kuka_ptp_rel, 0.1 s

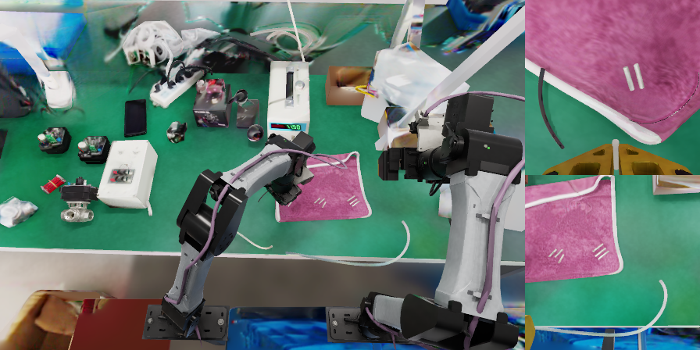R joints -13 78 98 -84 -6 -11, 277 -275 308, 46 0 -89, -1 -100 -1, 94. L joints -37 120 95 -63 -2 14, 328 -9 59, 4 0 -100, -77 -63 -3, 2. Camera -86 35 887, 51 1 -86, 1 -100 0

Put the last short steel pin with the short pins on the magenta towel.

R: GRIP(94.4)
L: PTP_REL {A1 -0.57, A2 1.20, A3 1.17, A4 -0.04, A5 0.05, A6 -1.72}
L: GRIP(0.0)
